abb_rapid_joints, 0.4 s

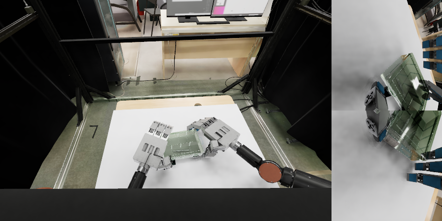R joints 116 -68 21 77 -93 -21 -49, 459 -185 25, -4 5 -100, -100 -6 4, 100, tips -99 -40 148, -153 -186 136, -110 -184 140, -63 -170 138. L joints -92 -101 -23 63 -69 51 -107, 413 15 46, 18 3 -98, 97 18 18, 139, tips -104 36 147, -154 200 130, -123 215 130, -92 230 129. Torso joints 453. Base. Head 0 50. Camera 129 -1 701, 64 1 -77, 0 -100 -1
T_ROB_R: MoveAbsJ [116.2,-67.8,21.1,77.3,-93.4,-21.3,-48.5], vmax, fine, tool0;
T_ROB_R: g_MoveTo 100.4;
T_ROB_R: Set_thumb [-99.3,-40.4,148.0];
T_ROB_R: Set_index [-152.7,-186.0,136.0];
T_ROB_R: Set_middle [-110.0,-183.8,140.3];
T_ROB_R: Set_ring [-62.5,-169.6,137.9];
T_ROB_L: MoveAbsJ [-91.6,-101.1,-23.1,62.6,-68.8,51.5,-107.3], vmax, fine, tool0;
T_ROB_L: g_MoveTo 138.8;
T_ROB_L: Set_thumb [-103.7,36.0,147.0];
T_ROB_L: Set_index [-153.6,199.6,130.5];
T_ROB_L: Set_middle [-123.1,215.5,129.8];
T_ROB_L: Set_ring [-92.0,230.0,129.2];
Set_torso [452.9];
Set_base [0.0,0.0,0.0];
Set_head [0.0,50.1];

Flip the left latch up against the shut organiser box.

T_ROB_R: g_MoveTo 94.8;
T_ROB_R: Set_thumb [-99.1,-40.9,147.8];
T_ROB_R: Set_middle [-110.6,-184.7,140.1];
T_ROB_R: Set_ring [-62.4,-169.5,137.9];
T_ROB_L: MoveAbsJ [-91.7,-101.3,-23.1,61.6,-68.3,51.8,-108.2], vmax, fine, tool0;
T_ROB_L: g_MoveTo 138.6;
T_ROB_L: Set_thumb [-103.6,35.6,147.1];
T_ROB_L: Set_index [-153.9,200.1,130.1];
T_ROB_L: Set_middle [-122.9,215.1,130.0];
T_ROB_L: Set_ring [-91.7,229.4,129.5];
Set_base [-0.1,0.3,0.0];
